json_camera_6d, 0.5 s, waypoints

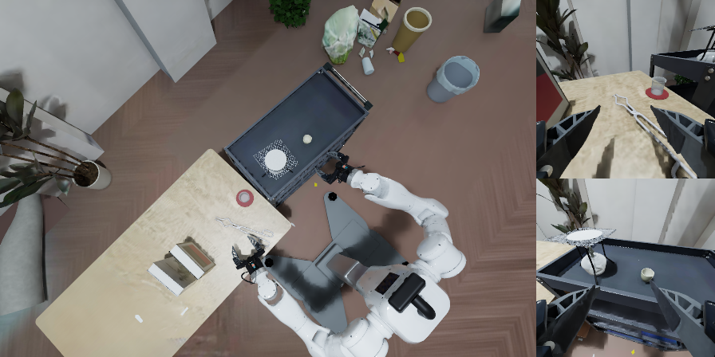R 246 -77 1374, -69 -42 59, 58 -80 11, 78. L -127 306 1415, -51 -72 47, 85 -51 15, 78. Camera 1544, 0 -17 -99
{"right": {"position": [0.246, -0.077, 1.374], "rotation": [-0.426, -0.417, -0.803, 0.583, -0.805, 0.109], "gripper": 0.078}, "left": {"position": [-0.127, 0.306, 1.415], "rotation": [-0.132, -0.475, -0.870, 0.848, -0.509, 0.149], "gripper": 0.078}}

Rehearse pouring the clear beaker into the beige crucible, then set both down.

{"right": {"position": [0.246, -0.118, 1.394], "rotation": [-0.520, -0.472, -0.712, 0.574, -0.811, 0.118], "gripper": 0.078}, "left": {"position": [-0.115, 0.245, 1.437], "rotation": [-0.153, -0.512, -0.845, 0.885, -0.452, 0.114], "gripper": 0.078}}
